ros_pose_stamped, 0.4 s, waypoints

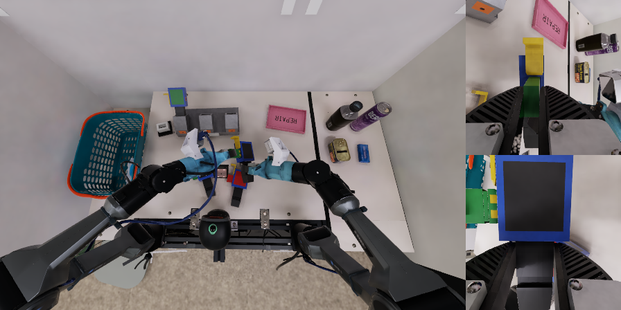R 236 -75 121, 24 69 -68, 21 -72 -66, 36. L 266 -13 174, 43 -67 -61, 1 -67 74, 14. Camera 111 -27 698, 28 1 -96, 1 -100 -1
right_pose: {position: {x: 0.2362, y: -0.0749, z: 0.1208}, orientation: {x: -0.916, y: -0.053, z: -0.151, w: 0.368}}
right_gripper: {position: 0.0358}
left_pose: {position: {x: 0.2659, y: -0.0128, z: 0.1740}, orientation: {x: 0.892, y: 0.092, z: 0.200, w: 0.395}}
left_gripper: {position: 0.0138}

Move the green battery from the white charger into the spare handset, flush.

right_pose: {position: {x: 0.2357, y: -0.0718, z: 0.1239}, orientation: {x: -0.913, y: -0.052, z: -0.150, w: 0.375}}
right_gripper: {position: 0.0000}
left_pose: {position: {x: 0.2661, y: -0.0128, z: 0.1743}, orientation: {x: 0.893, y: 0.089, z: 0.199, w: 0.394}}
left_gripper: {position: 0.0000}
